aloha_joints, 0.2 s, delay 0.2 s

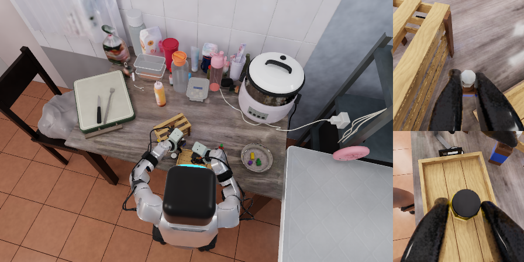R joints -39 -18 22 -1 -19 57 66, 325 -4 80, 28 65 -71, 93 -37 2, 32. L joints -53 34 -48 31 -49 25 -14, 418 66 77, 63 -50 -59, -63 -78 -1, 14. Camera -176 -20 1191, 51 1 -86, 6 -100 2
[-0.918, 0.590, -0.830, 0.537, -0.857, 0.430, -0.249, 0.17, -0.682, -0.308, 0.391, -0.014, -0.324, 0.986, 1.154, 0.42]

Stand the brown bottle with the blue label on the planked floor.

[-0.947, 0.645, -0.792, 0.423, -0.919, 0.534, -0.217, 0.00, -0.682, -0.327, 0.374, -0.041, -0.307, 1.019, 1.179, 0.59]
